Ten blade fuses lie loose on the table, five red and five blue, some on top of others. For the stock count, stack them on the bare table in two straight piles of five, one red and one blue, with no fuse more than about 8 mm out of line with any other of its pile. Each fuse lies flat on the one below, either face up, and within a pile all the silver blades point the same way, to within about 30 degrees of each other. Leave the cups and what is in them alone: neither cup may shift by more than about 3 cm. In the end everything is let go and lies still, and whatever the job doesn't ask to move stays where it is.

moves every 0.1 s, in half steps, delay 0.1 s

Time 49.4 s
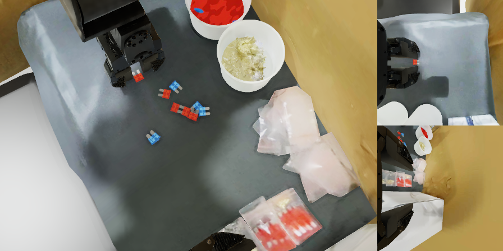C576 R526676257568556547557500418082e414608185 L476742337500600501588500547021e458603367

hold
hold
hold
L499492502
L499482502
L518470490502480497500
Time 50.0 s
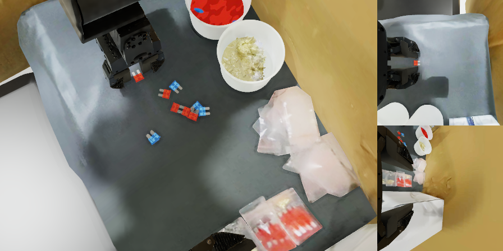C576 R526676257568556547557500418082e414608185 L476742337500600500588500547022e458603367

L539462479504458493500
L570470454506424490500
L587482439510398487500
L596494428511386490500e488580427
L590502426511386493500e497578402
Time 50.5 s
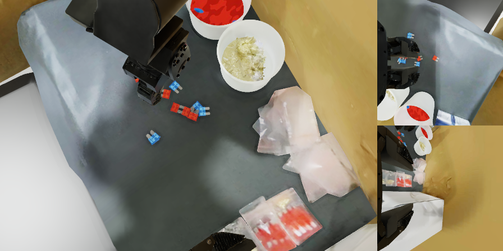C576 R526676257568556547557500418082e414608185 L491735330505599512545487588022e457608363

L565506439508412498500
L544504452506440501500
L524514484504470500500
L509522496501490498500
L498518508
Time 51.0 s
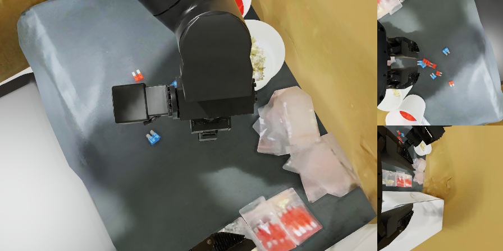C576 R526676257568556547557500418082e414608185 L504737320498598519491481598022e458618345

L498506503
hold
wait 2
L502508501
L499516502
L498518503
